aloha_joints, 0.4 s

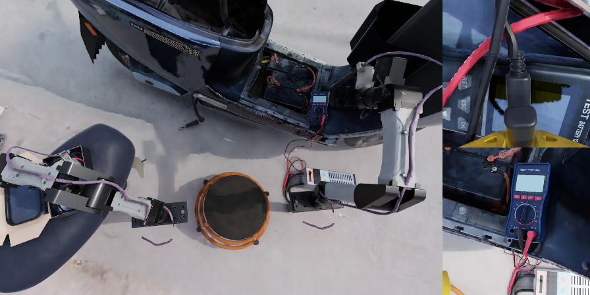R joints -12 77 90 -72 -3 -6, 303 -363 253, 51 -5 -86, -8 -100 1, 84. L joints 70 106 86 -73 2 113, 118 619 74, 1 -6 -100, -69 -73 4, 14. Camera -84 137 953, 32 -8 -94, -9 -99 6
[1.216, 1.845, 1.492, -1.271, 0.035, 1.978, 0.14, -0.204, 1.340, 1.566, -1.259, -0.055, -0.105, 0.89]

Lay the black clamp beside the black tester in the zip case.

[1.216, 1.858, 1.501, -1.239, 0.045, 2.012, 0.08, -0.204, 1.340, 1.566, -1.259, -0.055, -0.105, 0.90]
